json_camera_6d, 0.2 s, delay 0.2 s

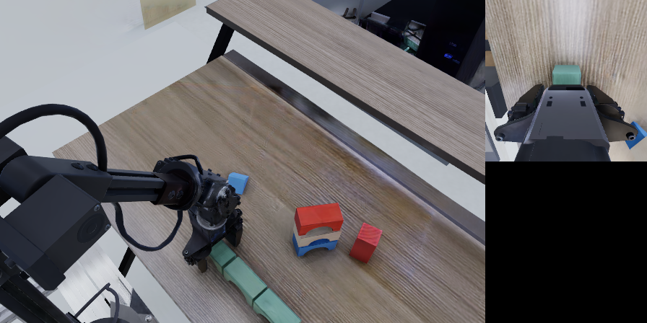R -39 130 615, 1 62 79, 74 -53 41, 55. Camera 589, 0 -61 -79
{"arm": {"position": [-0.039, 0.130, 0.615], "rotation": [-0.671, -0.579, 0.464, 0.742, -0.531, 0.410], "gripper": 0.055}}

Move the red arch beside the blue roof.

{"arm": {"position": [-0.017, 0.101, 0.583], "rotation": [-0.771, -0.497, 0.398, 0.637, -0.616, 0.464], "gripper": 0.056}}
